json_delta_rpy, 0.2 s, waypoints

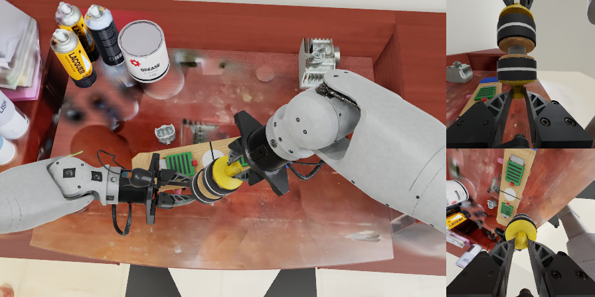R 347 -17 274, -3 47 -88, -82 -52 -25, 22. L 341 52 145, 5 -98 -21, -100 -6 1, 22. Camera 103 -12 972, 38 2 -93, 6 -100 0

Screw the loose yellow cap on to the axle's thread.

{"right": {"position": {"x": -0.7, "y": -1.3, "z": -0.9}, "rotation": {"roll": -1.8, "pitch": 6.7, "yaw": -12.6}, "grip": 0.00}, "left": {"position": {"x": -0.2, "y": -1.5, "z": 2.0}, "rotation": {"roll": -0.2, "pitch": -0.1, "yaw": -0.1}, "grip": 0.00}}
